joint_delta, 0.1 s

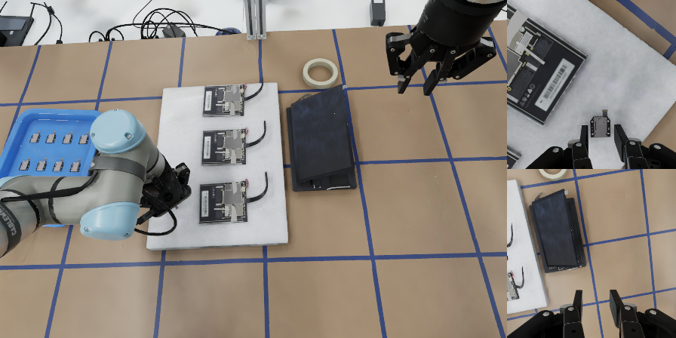R joints 90 -89 85 -88 -91 10, 512 -250 358, 0 -2 -100, -17 -99 2, 34. L joints -93 -103 -124 -43 90 140, 460 217 43, 0 0 -100, -59 80 0, 34. Camera 188 -11 778, 42 4 -91, -2 -100 -5

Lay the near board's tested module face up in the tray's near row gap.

R500500500500500500501 L500492497510500500501
